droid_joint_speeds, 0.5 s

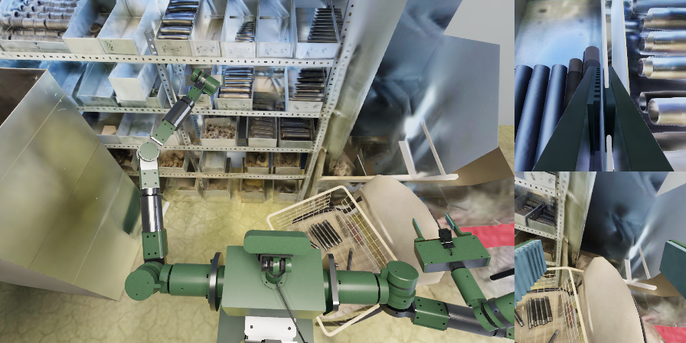R joints 144 14 -38 -135 123 104 39, 179 -474 659, 95 -1 -32, 9 -95 29, 86. L joints -27 82 27 -39 -103 59 -33, 854 295 583, 69 1 -72, 2 -100 1, 3. Camera -177 33 1463, 54 3 -84, 4 -100 -1

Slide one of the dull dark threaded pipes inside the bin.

[0.00, 0.00, 0.00, 0.00, 0.00, 0.00, 0.00, 0.00, -0.27, -0.28, 0.02, -0.74, 0.12, 0.06, -0.40, 1.00]
